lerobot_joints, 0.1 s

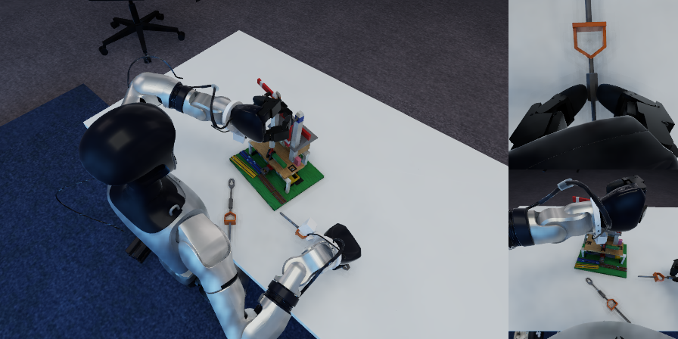R joints 18 -50 -19 -28 -29 23 37, 230 -283 48, 4 31 -95, 100 -7 1, 10, tips -12 75 127, -11 93 124, -49 43 59. L joints -95 49 -85 -15 78 16 13, 338 -56 277, 96 -26 -7, -26 -96 -11, 18, tips 6 69 125, 7 94 131, 46 40 57. Camera -106 -358 794, 43 39 -81, 67 -74 0
{"right_j1.pos": 18.2, "right_j2.pos": -50.3, "right_j3.pos": -18.5, "right_j4.pos": -27.9, "right_j5.pos": -29.1, "right_j6.pos": 23.5, "right_j7.pos": 36.6, "right_grip.pos": 10, "right_thumb_x.pos": -11.6, "right_thumb_y.pos": 75.1, "right_thumb_z.pos": 126.6, "right_index_x.pos": -11.1, "right_index_y.pos": 92.9, "right_index_z.pos": 123.7, "right_middle_x.pos": -49.1, "right_middle_y.pos": 43.0, "right_middle_z.pos": 59.4, "left_j1.pos": -94.8, "left_j2.pos": 49.1, "left_j3.pos": -85.2, "left_j4.pos": -14.6, "left_j5.pos": 77.5, "left_j6.pos": 16.2, "left_j7.pos": 13.3, "left_grip.pos": 18, "left_thumb_x.pos": 6.0, "left_thumb_y.pos": 69.1, "left_thumb_z.pos": 125.2, "left_index_x.pos": 7.4, "left_index_y.pos": 94.2, "left_index_z.pos": 131.4, "left_middle_x.pos": 45.7, "left_middle_y.pos": 40.0, "left_middle_z.pos": 57.4}

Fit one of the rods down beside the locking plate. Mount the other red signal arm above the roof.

{"right_j1.pos": 18.2, "right_j2.pos": -50.3, "right_j3.pos": -18.5, "right_j4.pos": -27.9, "right_j5.pos": -29.1, "right_j6.pos": 23.5, "right_j7.pos": 36.6, "right_grip.pos": 0, "right_thumb_x.pos": -11.6, "right_thumb_y.pos": 75.1, "right_thumb_z.pos": 126.6, "right_index_x.pos": -11.2, "right_index_y.pos": 93.4, "right_index_z.pos": 123.9, "right_middle_x.pos": -49.1, "right_middle_y.pos": 43.0, "right_middle_z.pos": 59.4, "left_j1.pos": -94.8, "left_j2.pos": 48.5, "left_j3.pos": -85.2, "left_j4.pos": -13.4, "left_j5.pos": 77.4, "left_j6.pos": 16.1, "left_j7.pos": 13.9, "left_grip.pos": 0, "left_thumb_x.pos": 6.0, "left_thumb_y.pos": 69.2, "left_thumb_z.pos": 125.1, "left_index_x.pos": 7.4, "left_index_y.pos": 94.3, "left_index_z.pos": 131.5, "left_middle_x.pos": 45.7, "left_middle_y.pos": 40.0, "left_middle_z.pos": 57.4}
